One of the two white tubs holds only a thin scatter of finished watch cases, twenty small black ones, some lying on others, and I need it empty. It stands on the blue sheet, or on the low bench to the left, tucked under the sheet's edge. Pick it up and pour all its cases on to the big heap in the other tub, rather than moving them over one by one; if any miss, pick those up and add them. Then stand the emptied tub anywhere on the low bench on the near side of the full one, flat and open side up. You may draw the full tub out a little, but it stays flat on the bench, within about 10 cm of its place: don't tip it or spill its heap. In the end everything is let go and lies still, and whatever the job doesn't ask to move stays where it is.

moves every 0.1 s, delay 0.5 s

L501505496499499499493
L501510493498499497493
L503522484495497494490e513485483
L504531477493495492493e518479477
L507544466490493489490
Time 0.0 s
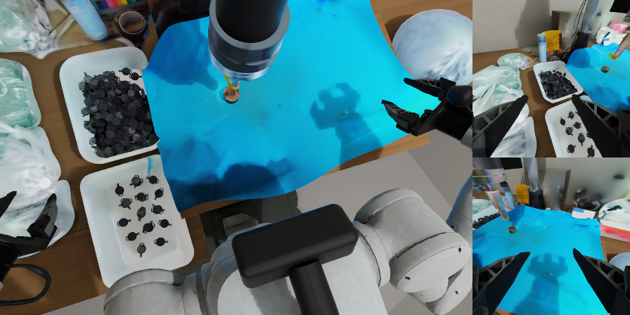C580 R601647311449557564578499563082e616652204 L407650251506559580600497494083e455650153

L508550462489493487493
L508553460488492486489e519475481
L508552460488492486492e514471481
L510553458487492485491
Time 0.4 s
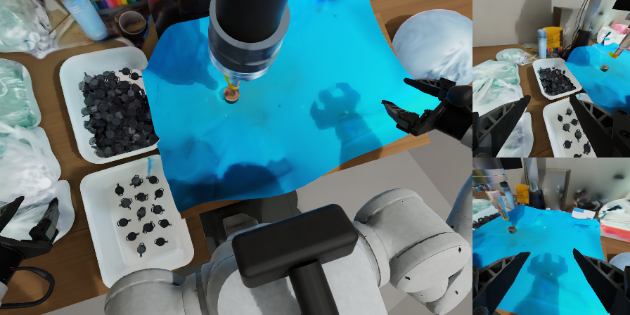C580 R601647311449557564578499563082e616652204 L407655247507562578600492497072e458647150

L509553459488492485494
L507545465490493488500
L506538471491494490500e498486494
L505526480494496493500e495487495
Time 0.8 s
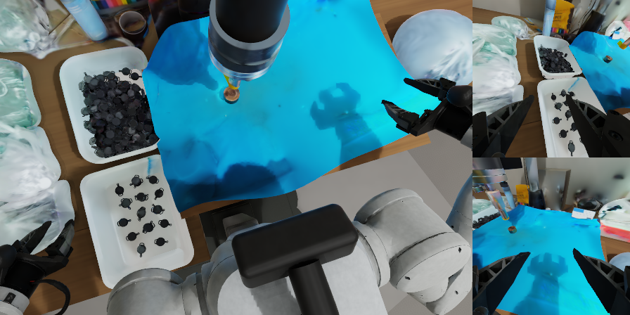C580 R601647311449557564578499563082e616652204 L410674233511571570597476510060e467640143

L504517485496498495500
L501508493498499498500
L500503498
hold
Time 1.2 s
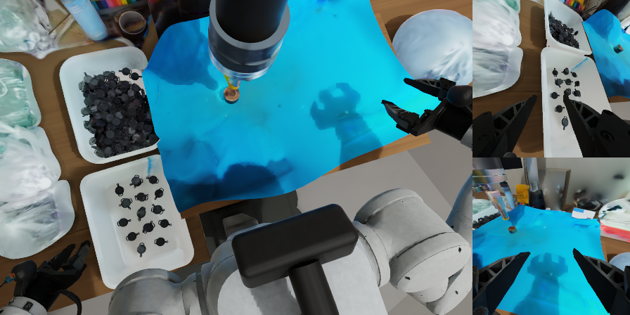C580 R601647311449557564578499563082e616652204 L413693219518578560589461524052e469634140

hold
L502506503
L503511506
L506520513
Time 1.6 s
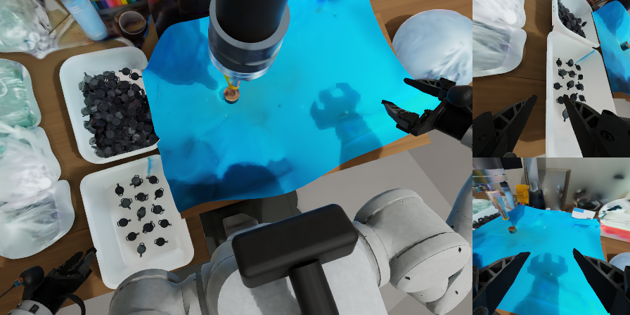C580 R601647311449557564578499563082e616652204 L414699214521580557586457529052e468631138

L508527518
L509528521
L508526521e495514508
L505518516e494508505
L504512511
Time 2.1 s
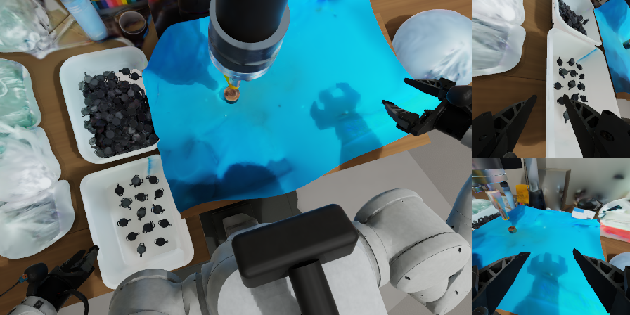C580 R601647311449557564578499563082e616652204 L415702216520580556586458529052e468633139

L501505505500501500460
L501502502500501500460
L499500501500500500461
L500500500500500500480
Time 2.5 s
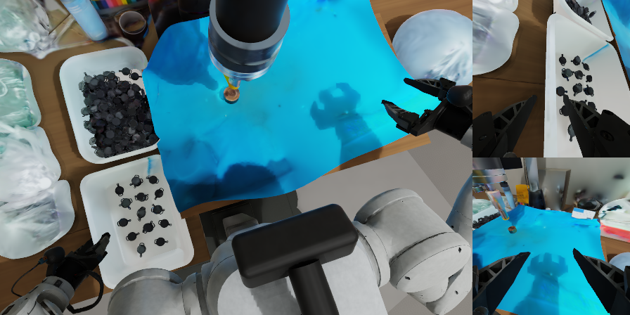C580 R601647311449557564578499563082e616652204 L418713223520580556586458529052e467638142

L499500500500500500489
L499500500500500500489
L499500500500500500489
L495500498
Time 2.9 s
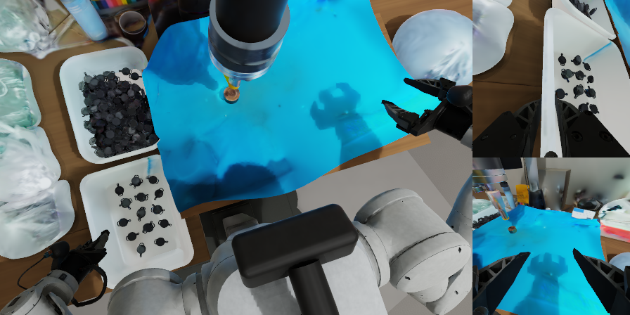C580 R601647311449557564578499563082e616652204 L419715225521580556586458528016e466639143

L490500497
L482497494500501501490
L476495492500502501490
L480483494
L486471498e486482494
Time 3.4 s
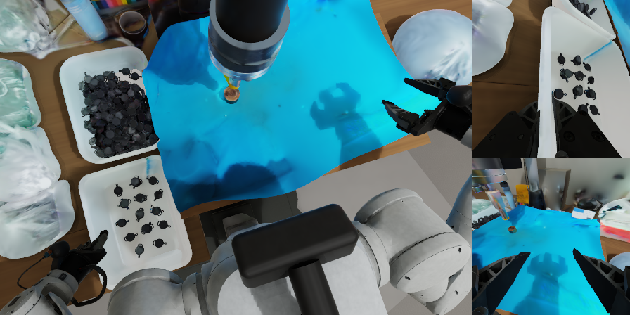C580 R601647311449557564578499563082e616652204 L419715225521580556586457528012e465639143

L493472500e490482493
L497479499
L500489499
L501494501
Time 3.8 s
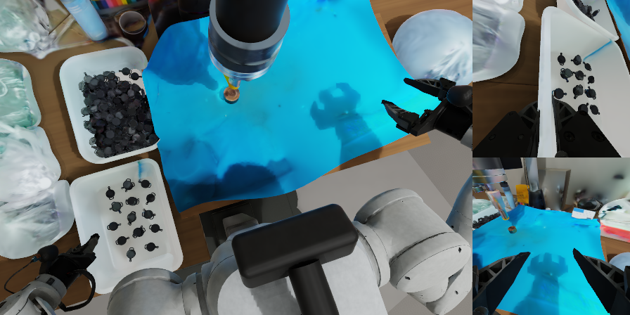C580 R601647311449557564578499563082e616652204 L412714222522580555587458527012e461638143

L501497502
L501497502
L501497502
L501498502
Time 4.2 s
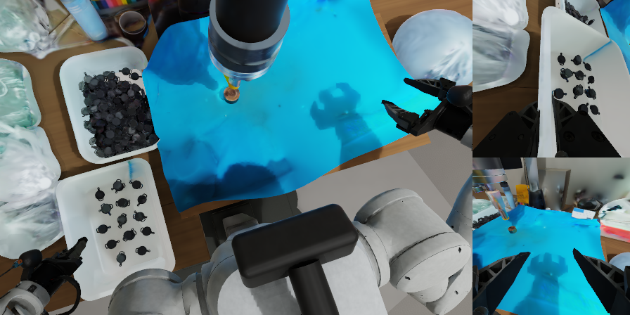C580 R601647311449557564578499563082e616652204 L409705221521581555587458527012e458633141

L501498502
hold
hold
hold
hold
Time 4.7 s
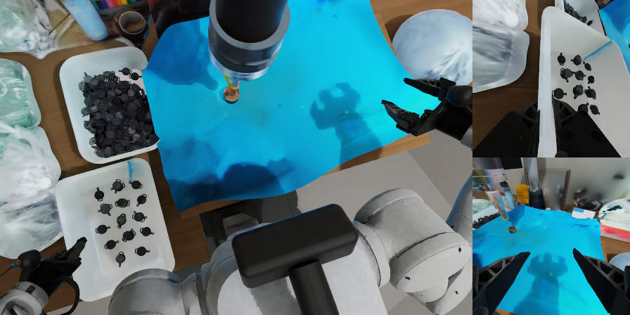C580 R601647311449557564578499563082e616652204 L409704221522580555587458527012e458632141

L499496505501502501490
L498492510502503502490
L495482523503505504490
L492475534505507506490
L489468547508509509490
L488465553509509511490e472501512
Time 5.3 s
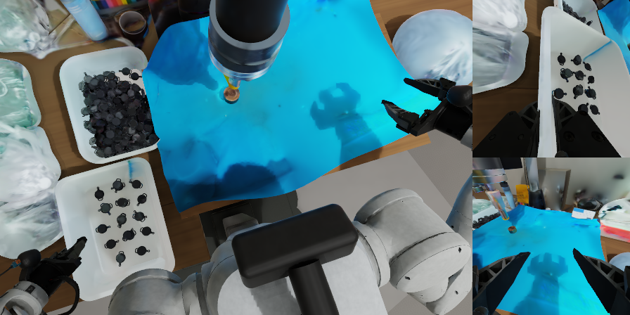C580 R601647311449557564578499563082e616652204 L409704222522580556587458526012e457632141

L488462557510509511490e470501515
L489464556509509511490
L489464558511508512490
L491464559512507511490
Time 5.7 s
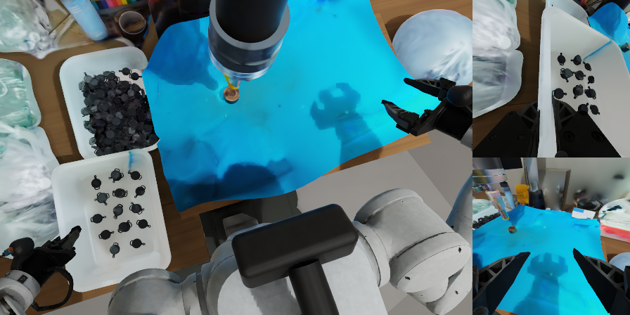C580 R601647311449557564578499563082e616652204 L407696232522579558591462517012e452633143

L491464559512507511490
L490464559512507511490e469500527
L490465559512506511490e469496528
L491466558512505510490
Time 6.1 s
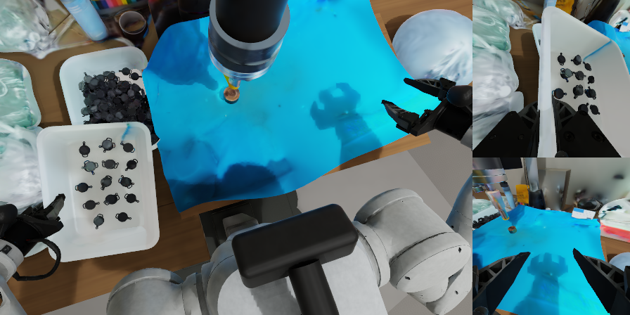C580 R601647311449557564578499563082e616652204 L402682253517574566597475502012e442634150

L491466559513506510490
L490466560514506511490
L490467561515505511490
L491468561515506511490
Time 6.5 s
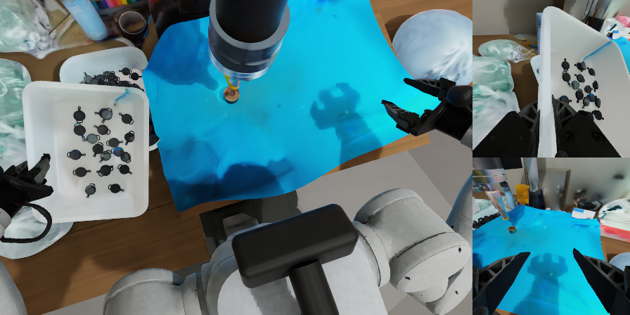C580 R601647311449557564578499563082e616652204 L399668277513564576599491490012e431636160

L491471560516506511490
L490472559518506512490
L492477552518506511490
L492477546519506511490
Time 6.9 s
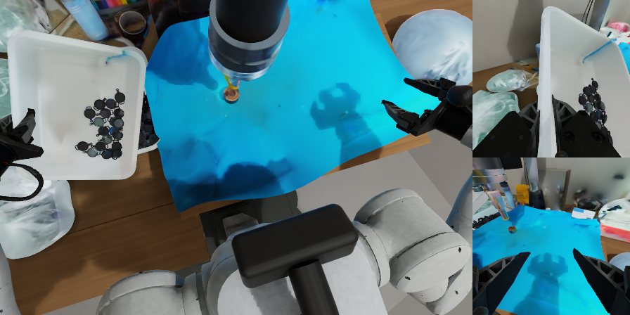C580 R601647311449557564578499563082e616652204 L395656300512551585598508482012e420634172

L495480535520506509490
L498485525519505507490
L500493512516504506490
L502497503514503506490
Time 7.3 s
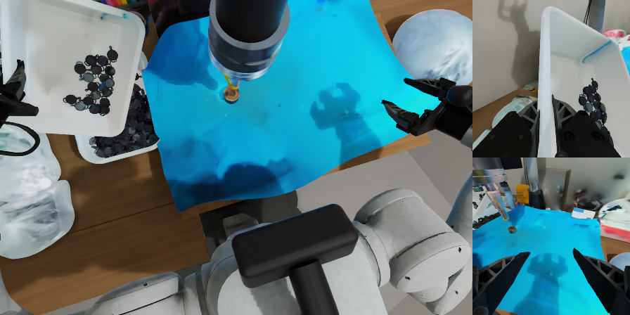C580 R601647311449557564578499563082e616652204 L393647323514532594593527476012e412629187

L504500495513502505490
L505502490513502505490
L506502485513502505490
L506502483513501504490
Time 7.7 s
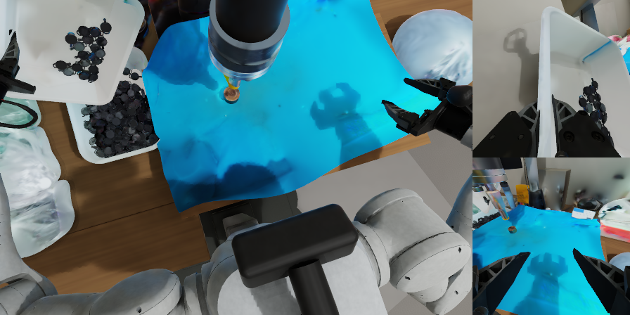C580 R601647311449557564578499563082e616652204 L392641335520510597586545478012e412636198

L507502479513501504490e512516490
L508503475514501504490
L507503475513501504490
L507504477511501503490
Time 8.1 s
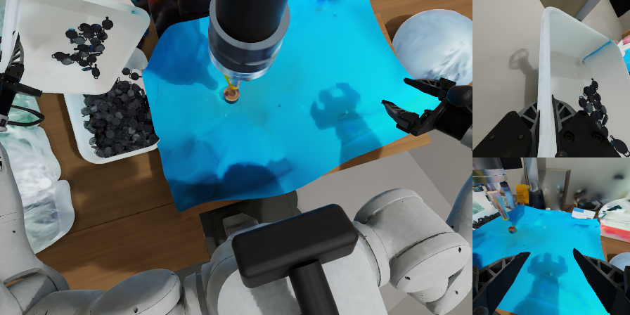C580 R601647311449557564578499563082e616652204 L395640333525493597581557483012e415641199

L504502483508500502490
L502502489505499501490e512514499
L500501495503499500490e510512502
L499498498
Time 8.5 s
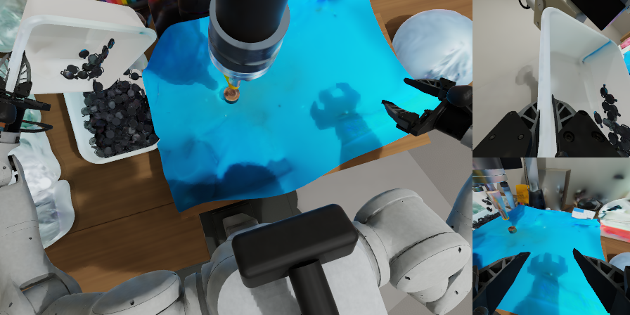C580 R601647311449557564578499563082e616652204 L399640324529476593576565493012e419647195

hold
L499498500
hold
hold
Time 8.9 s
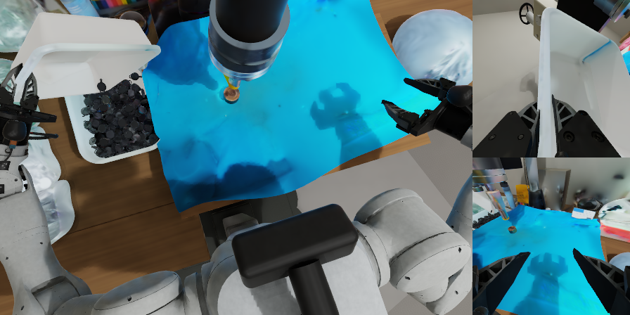C580 R601647311449557564578499563082e616652204 L401641318531469590574568498012e422650193

hold
hold
hold
hold
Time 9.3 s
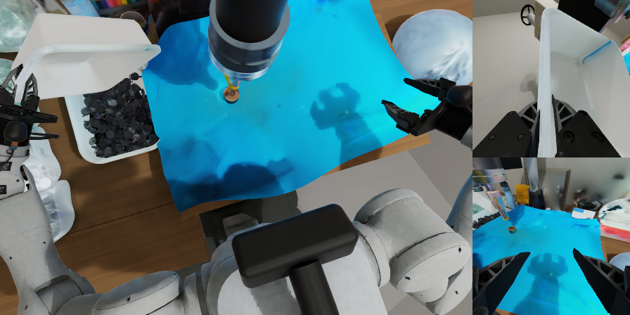C580 R601647311449557564578499563082e616652204 L401641318530468590574567499012e424652193

L499496497498500498490
L499493494496499496490
L499490486490498493490
L499489480485498490490
L500493471480498488490e501474452
L502500466476498487490e508476451
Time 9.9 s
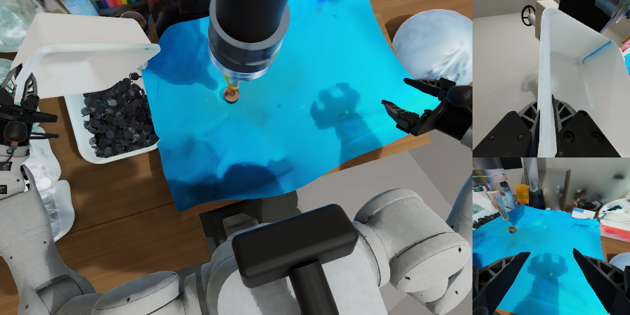C580 R601647311449557564578499563082e616652204 L400641317530467590575567500012e423651192

L502509460476497486490
L503517458475497487490
L503527454474496486490
L503528451475496486490
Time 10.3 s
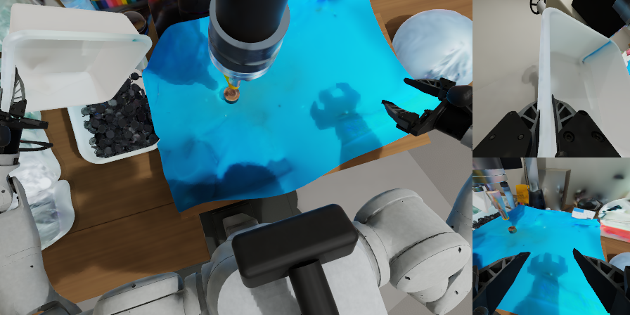C580 R601647311449557564578499563082e616652204 L398636312522478595583556493012e422645181

L505532447476495486490
L505534445476495486490
L507537443477494485490
L507537443478493485490
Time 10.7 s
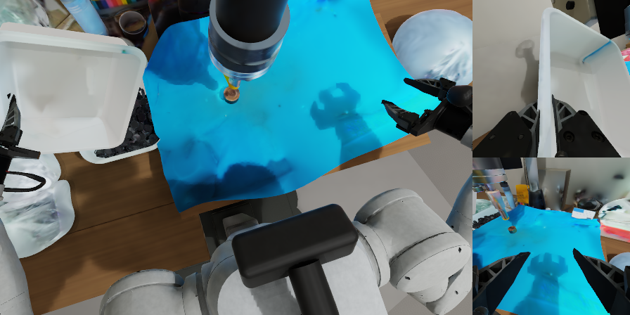C580 R601647311449557564578499563082e616652204 L398639297516508598593533482012e427637164

L510538442480492485490
L511538443480492485490
L512539443481492484490
L513539445482492485490e525495488
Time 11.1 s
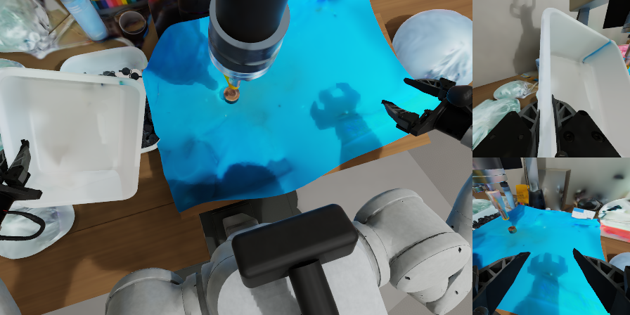C580 R601647311449557564578499563082e616652204 L399652276514538591598507483012e437632152

L513543446483491486490e525500490
L513542450485490486490
L514547453485492487490
L514550457486493488490
